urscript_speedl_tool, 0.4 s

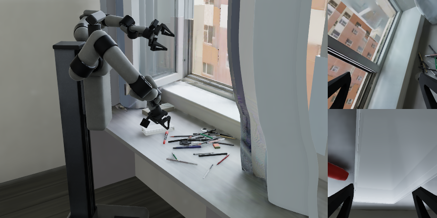R -5 794 1918, 34 90 27, -62 -1 79, 76. L 26 348 1939, 91 34 -23, -40 63 -67, 89. Camera 822, 0 34 94, 100 0 0

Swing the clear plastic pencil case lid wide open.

speedl(in_tool([0.002, 0.001, -0.001, -0.01, 0.00, -0.01]), a=5) # right
rq_move(58) # right
speedl(in_tool([0.000, 0.000, 0.000, 0.00, 0.00, 0.00]), a=5) # left
rq_move(3) # left
